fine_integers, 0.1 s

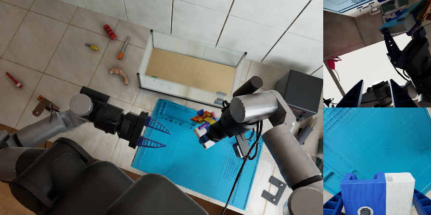R 362 -18 114, -25 9 -96, -91 33 26, 86. L 242 94 179, 34 -93 -10, 90 30 31, 38. Camera 127 12 1055, 21 17 -96, 64 -77 0
36179,-1798,11365,17041,-24373,-3299,8550,24158,9419,17927,11962,12377,-6784,3756

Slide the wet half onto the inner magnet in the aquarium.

36206,-1800,11380,17048,-24386,-3306,4448,25248,8261,17925,10428,13777,-8563,3776
